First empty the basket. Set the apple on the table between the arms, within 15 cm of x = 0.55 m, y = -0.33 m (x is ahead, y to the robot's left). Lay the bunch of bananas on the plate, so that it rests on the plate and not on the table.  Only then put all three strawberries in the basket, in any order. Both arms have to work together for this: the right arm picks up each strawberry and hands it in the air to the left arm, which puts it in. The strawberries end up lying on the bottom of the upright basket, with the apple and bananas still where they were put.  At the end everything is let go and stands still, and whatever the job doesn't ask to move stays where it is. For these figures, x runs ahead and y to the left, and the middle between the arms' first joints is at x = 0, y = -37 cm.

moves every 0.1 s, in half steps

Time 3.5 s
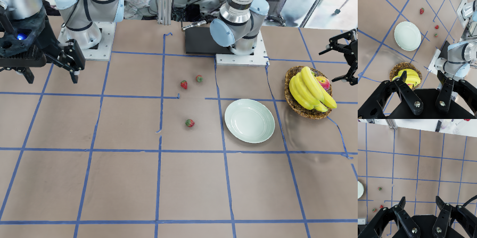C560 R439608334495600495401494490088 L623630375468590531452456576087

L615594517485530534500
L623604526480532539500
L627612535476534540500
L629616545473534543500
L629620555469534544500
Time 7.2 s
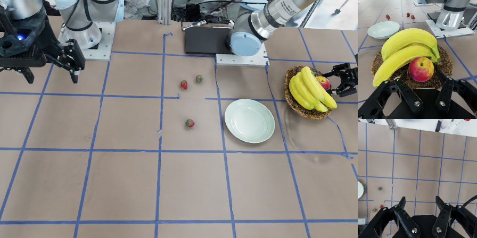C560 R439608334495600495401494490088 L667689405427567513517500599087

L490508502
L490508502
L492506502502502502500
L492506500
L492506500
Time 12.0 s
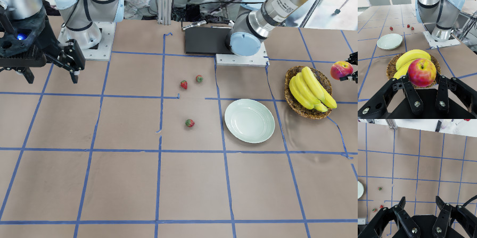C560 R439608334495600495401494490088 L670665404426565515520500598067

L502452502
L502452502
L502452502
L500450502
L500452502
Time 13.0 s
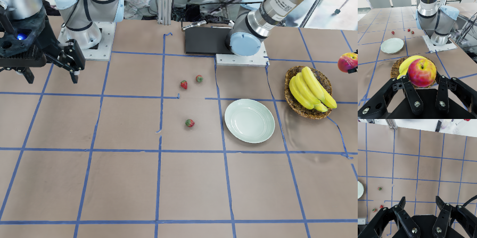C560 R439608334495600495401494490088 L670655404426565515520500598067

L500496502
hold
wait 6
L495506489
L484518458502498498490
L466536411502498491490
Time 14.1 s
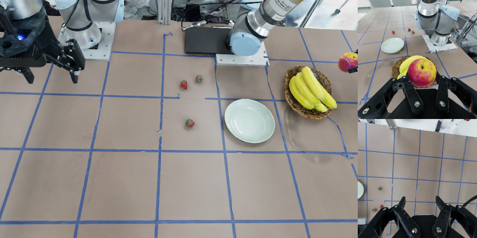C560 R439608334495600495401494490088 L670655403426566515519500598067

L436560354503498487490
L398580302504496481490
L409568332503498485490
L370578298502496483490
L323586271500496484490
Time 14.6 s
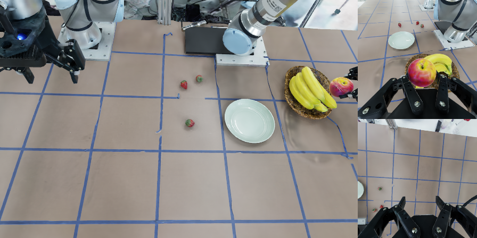C560 R439608334495600495401494490088 L657665378432572515517496598067

L347570313499496486490
L292578288497496486490
L336558346498496492490
L274564323496496493490
L321548368
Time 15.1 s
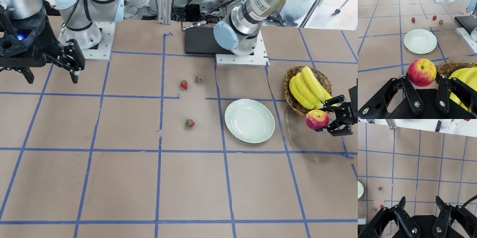C560 R439608334495600495401494490088 L631675349437576512515496599067

L249556349495498497490
L301542389
L225546381495500503490
L284534415
L210536416495500507490
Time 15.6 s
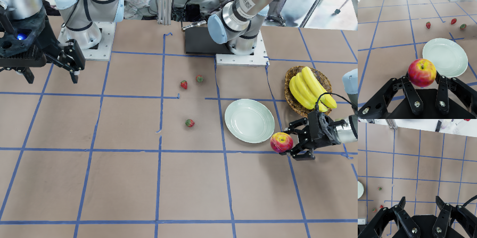C560 R439608334495600495401494490088 L597682331437577510514499599067

L274526442497500507490
L209526453498502511490
L276518470498502511490
L220516487499504515490
L286512497501504512490
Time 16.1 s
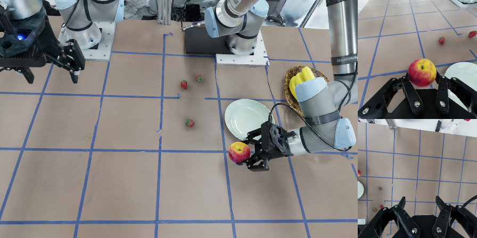C560 R439608334495600495401494490088 L559685324433574509515501599067

L243508517501504514490
L224506538504506518490
L274504536503506514490
L276500551505506515490
L303498555505506513490
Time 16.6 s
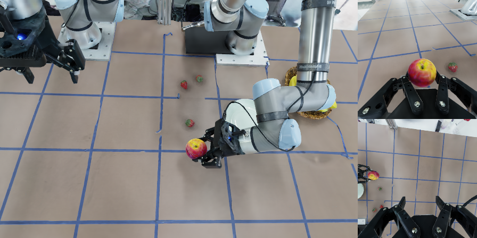C560 R439608334495600495401494490088 L523686327428569512517501599067

L341498550505506511490
L388498538504504507490
L432500526503504505490
L464502514
L481502508
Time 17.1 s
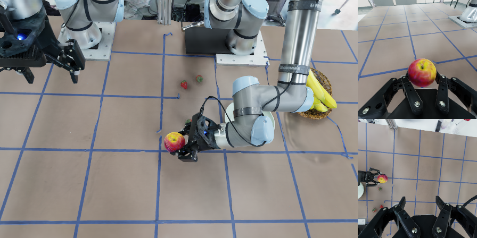C560 R439608334495600495401494490088 L507685332426566514519500598067

L491502504
L495502503
L496502501
hold
hold
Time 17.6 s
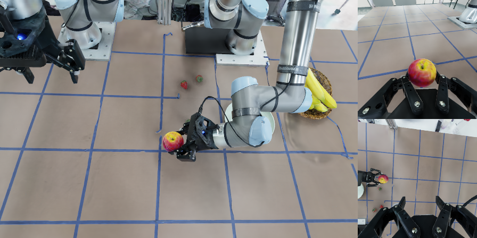C560 R439608334495600495401494490088 L506686333426565515520500598067

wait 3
L502506500
L502510500
L502516500
L500518500
L500518502
L500518502
L500518502
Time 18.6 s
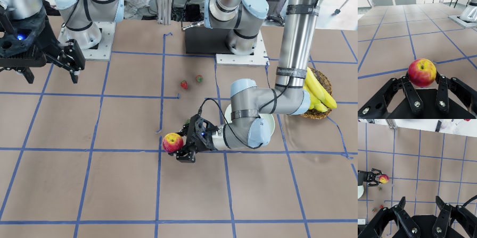C560 R439608334495600495401494490088 L506688333426565515520500598067

L500516502
L500514502
L500514502
L500512502
L500512502
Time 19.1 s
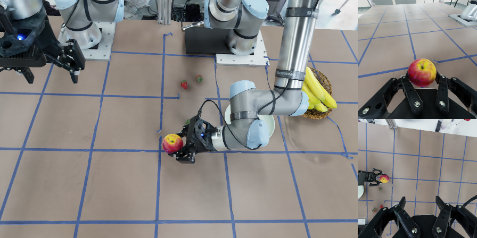C560 R439608334495600495401494490088 L506690333426565515520500598067

L500510502
L500510502
L500510500
L500510500
L500510500
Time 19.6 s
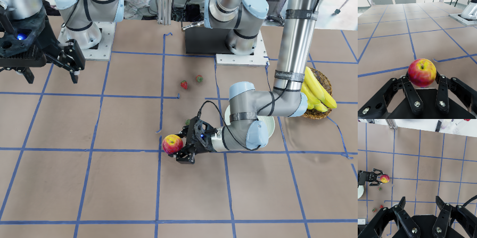C560 R439608334495600495401494490088 L506691333426565515520500598067

L500508502
L500508502
L500508502
L500508502
L500506502
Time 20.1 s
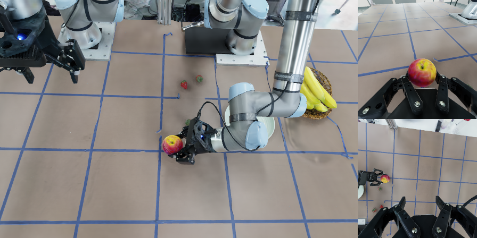C560 R439608334495600495401494490088 L506692333426565515520500598067

L500504502
L500504502
L500502500
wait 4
L502500500500500500520
L502500500500500500520
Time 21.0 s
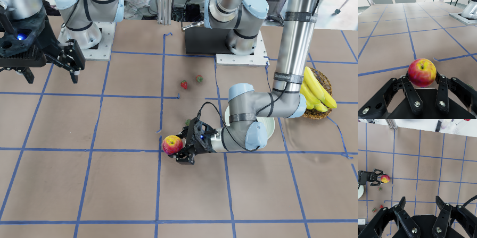C560 R439608334495600495401494490088 L506693333426565515520500598067

L502500500500500500520
L502500500500500500520
L510492498500500500516
L520484496
L527476494
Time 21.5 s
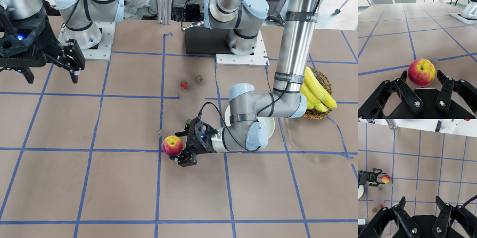C560 R439608334495600495401494490088 L507693333426565515520499598087

L525474494
L527470494
L527468494
L531466493
L525470494
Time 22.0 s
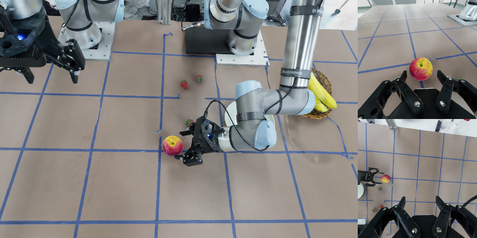C560 R439608334495600495401494490088 L511688332426565515520499598087

L521466493
L513462495
L509456496
L507460496
L504470499
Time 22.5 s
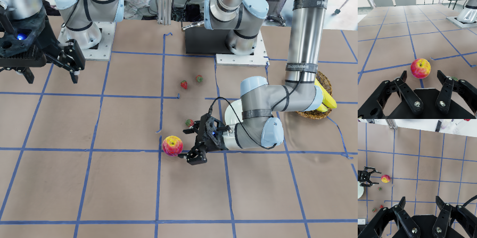C560 R439608334495600495401494490088 L513683332426565515520499598087

L504480499
L502488500
L502492498
L500494498
L500496498
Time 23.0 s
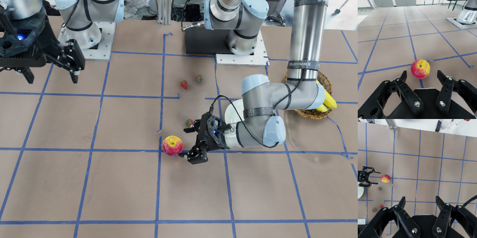C560 R439608334495600495401494490088 L513682332426565515520499598087

hold
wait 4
L512500499502496498500
L546496496504488491500
L599490494508476482500
L666482498516458472500
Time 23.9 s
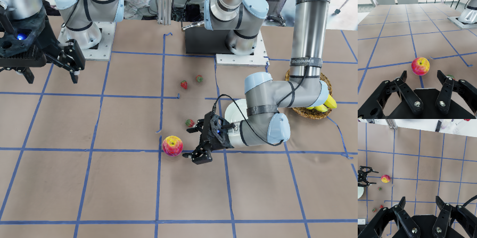C560 R439608334495600495401494490088 L518681331427568513515498599087

L731476505522440462500
L788470523530422452500
L737476525524436460500
L769472548529424455500
L698480542521442467500
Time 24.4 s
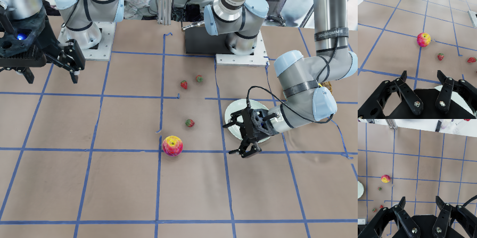C560 R439608334495600495401494490088 L555676333442581500480486597087

L741476569526426461500
L779472603533408454500
L730478592527422463500
L758474628531406456500
L687482603524428468500
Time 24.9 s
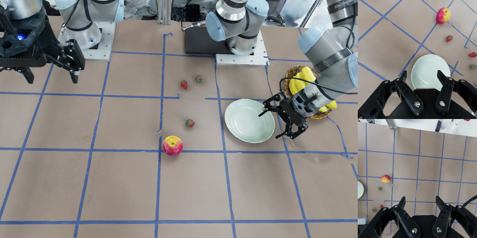C560 R439608334495600495401494490088 L591672346462592492439482577087

L712478639526412461500
L725474673530398458500
L681480648523416466500
L687476675526406461500
L675476692526402461500
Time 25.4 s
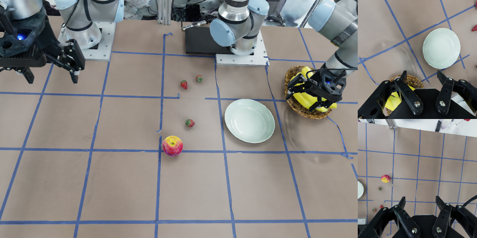C560 R439608334495600495401494490088 L619669365483598492411488544087

L633482655522422468500
L623482665522420468500
L603484659518424471500
L589484650517430474500
L566488622514444478500
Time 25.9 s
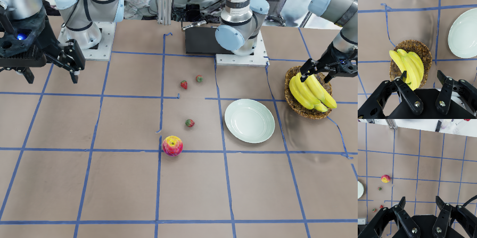C560 R439608334495600495401494490088 L640665392503600501400503498087

L542492585509462486500
L524496550506478492500
L510500526503488495500
L505502513502494498500
L502502508
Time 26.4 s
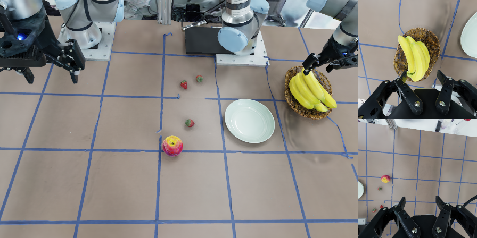C560 R439608334495600495401494490088 L644665400508600504401509486087

L501502504
hold
hold
hold
hold
L500510500500500500471
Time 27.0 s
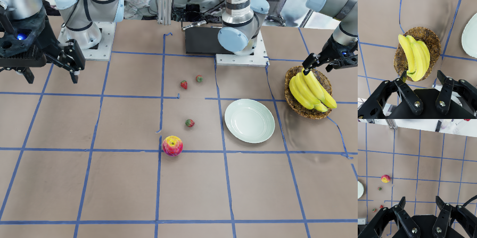C560 R439608334495600495401494490088 L645665400508600505402509485087

L500518500500500500471
L500526500500500500471
L500528500
L500528502498500500485
L500526502
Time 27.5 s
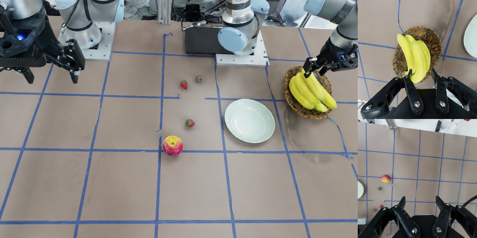C560 R439608334495600495401494490088 L645668400508600504402509485058

L500524502
L500522500
L500522500
L502520500
L502518500
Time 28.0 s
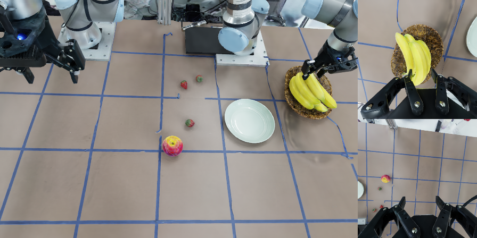C560 R439608334495600495401494490088 L645671401508600504402509485057

L502516500
L500514500
L500512500
L500510500
L500510500
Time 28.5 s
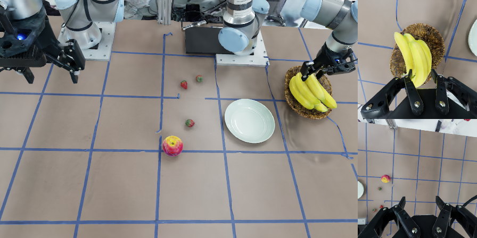C560 R439608334495600495401494490088 L645673401508600504402509485057

L500510500
L500508498
L500508498
L500508498
L500508498
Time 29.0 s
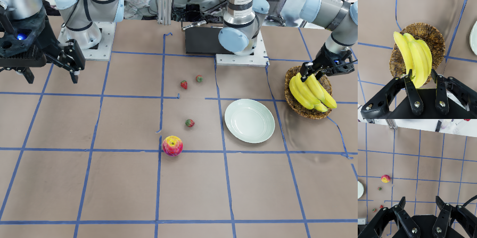C560 R439608334495600495401494490088 L645675401508600504402509485057

L500510500
L500510500
L500510500
L500508500
L500506500
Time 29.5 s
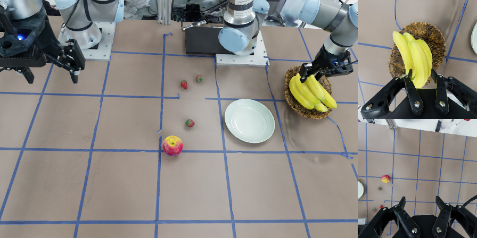C560 R439608334495600495401494490088 L645676401508600504402509485057

hold
hold
hold
hold
hold
L500498498498500500460
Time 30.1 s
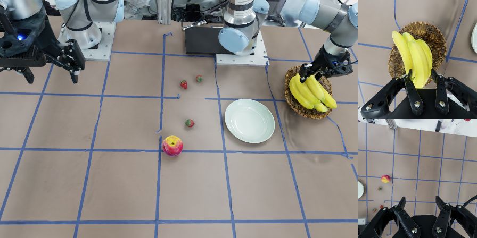C560 R439608334495600495401494490088 L645677401508600504402509485057

L500498498498500500460
L500498500498500500460
hold
L500498500500500500460
L500500500500500500465
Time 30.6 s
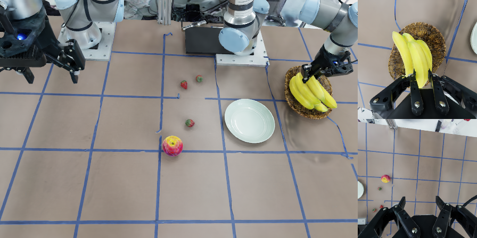C560 R439608334495600495401494490088 L645676401508600503402508485035

L500488500500500500465
L500476500500500500465
L500464500
L502456500
L502452500
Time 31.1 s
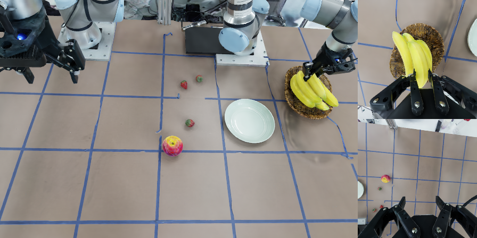C560 R439608334495600495401494490088 L645674401508600503401508485034

L502450500
L502448500
L502456500
L502456498
L500456498
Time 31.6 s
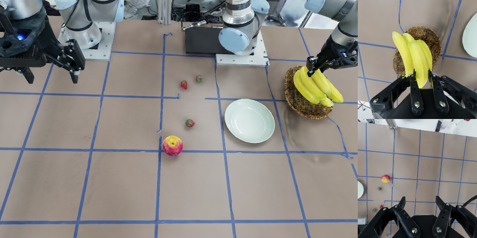C560 R439608334495600495401494490088 L645666401508600503401508485034

L500454498
L500450500
L500450500
L502448500
L502448500
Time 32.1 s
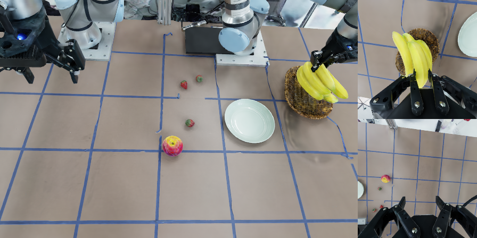C560 R439608334495600495401494490088 L645659401508600503401508485034

L502454500
L502466500
L502478498
L502488498
L502494498
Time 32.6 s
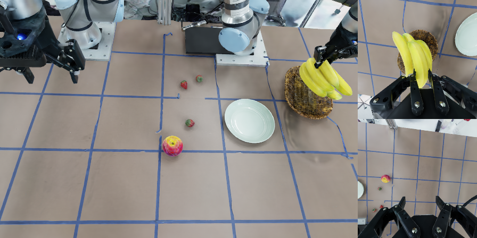C560 R439608334495600495401494490088 L645654401508600503401508485034

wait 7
L498502498
L489502488504498499490
L475506471506498499490
L456508452510498498490
L438512432514498497490
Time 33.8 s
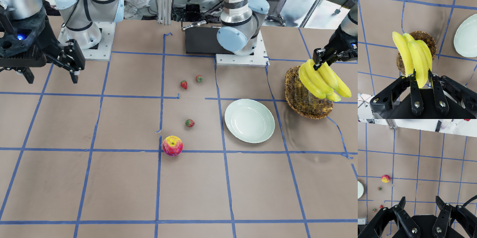C560 R439608334495600495401494490088 L642654397508600505402509484034

L416516416515496495490
L394522401519496492490
L373526391520496487490
L351530386520498481490
L333534386519500475490
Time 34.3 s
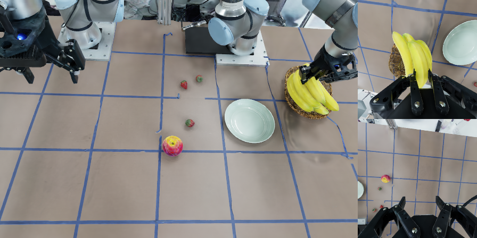C560 R439608334495600495401494490088 L626658383513598515403515484034

L315536390516500472490
L301538397511502467490
L291540410507502466490
L288540423502504465490
L294540440498504464490
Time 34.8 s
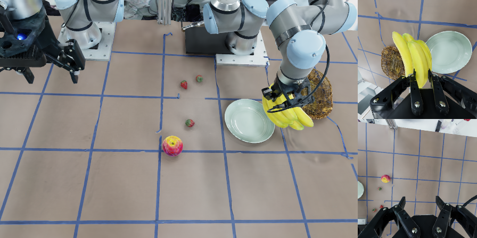C560 R439608334495600495401494490088 L597663367529594520406532486034

L305538454494506466490
L327534469491506471490
L354528480490506476490
L393522489492504483490
L431514495495502489490
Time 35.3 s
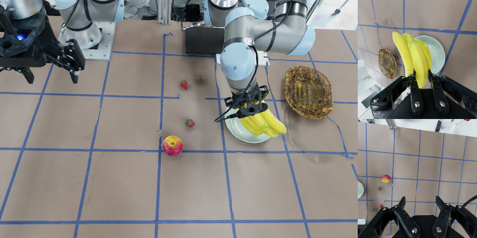C560 R439608334495600495401494490088 L573668362543589516412545487034

L461508499497502495490
L479504499
L490502500
L496502499
hold
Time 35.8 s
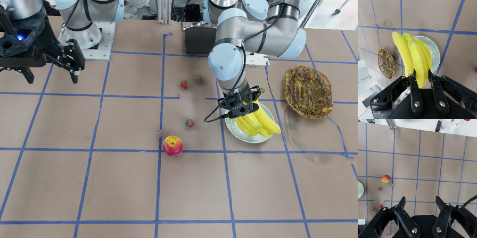C560 R439608334495600495401494490088 L569669362544588515412546487034

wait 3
L500506502
L500512502
L500518502
L500522502
L500522502
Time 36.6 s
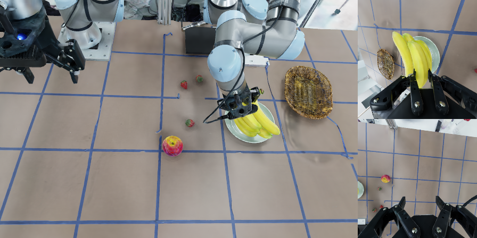C560 R439608334495600495401494490088 L569670362544588515412546487034

L500522502
L500520502
L500518502
L500516502
L500514502
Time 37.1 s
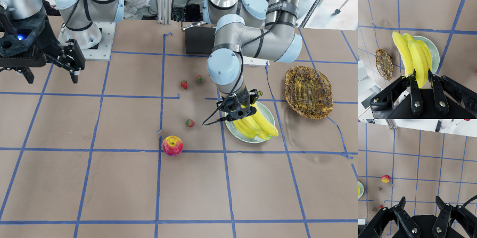C560 R439608334495600495401494490088 L569673362544588515412546487034

L500514502
L500512502
L500512502
L500510502
L500510502
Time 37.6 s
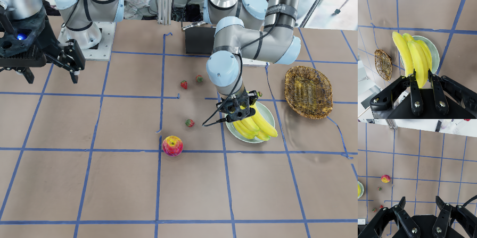C560 R439608334495600495401494490088 L569675362544588515412546487034

L500510502502500498490
L500510502
L500510502
L500510500
L500508500
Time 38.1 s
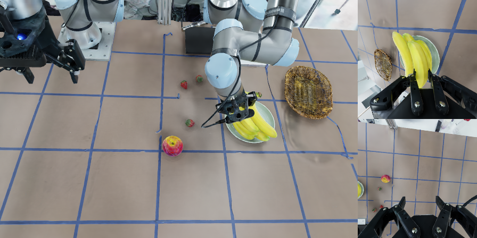C560 R439608334495600495401494490088 L569677362545588515413547487034

L500508500
L500508502
L500508502
L500506502
L500504502
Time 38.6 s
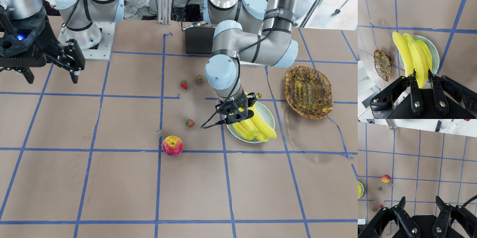C560 R439608334495600495401494490088 L569677362545588515413547487034

hold
hold
hold
L500500502500500500540
L500500500500500500540
L500500500500500500540
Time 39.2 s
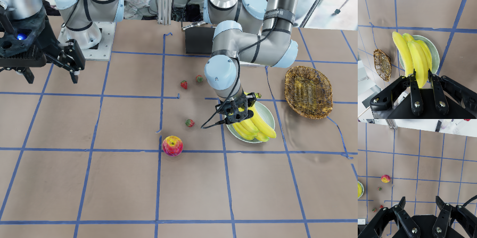C560 R439608334495600495401494490088 L569678362545588515413547487039

L500498500500500500540
L498486498500500500540
L495476497500500500529
L491464496500500500515
L491464496500500500513
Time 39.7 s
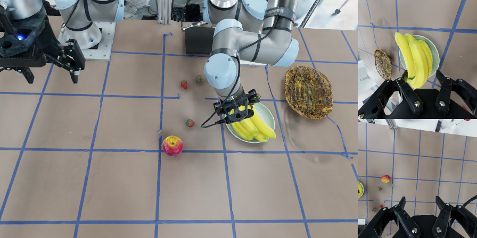C560 R439608334495600495401494490088 L569676362545588515413547487084

L491460496500500500505
L491458496
L491454496
L491460496
L493458497
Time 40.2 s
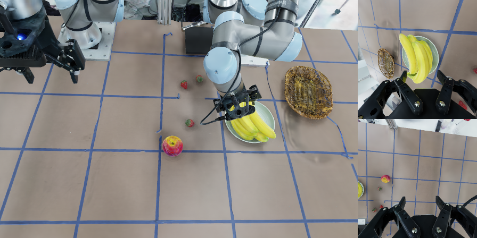C560 R439608334495600495401494490088 L567670362546588516413547488087

L493456497
L495454497
L496460499
L498458498
L498456498
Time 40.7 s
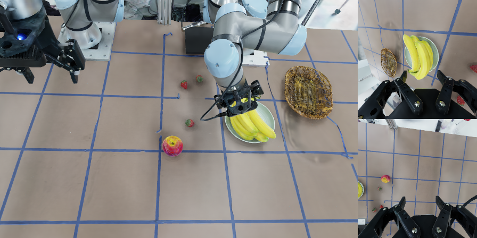C560 R439608334495600495401494490088 L567664362546588516413547488087

L498452498
L498458498
L498470498
L500480500
L500488500
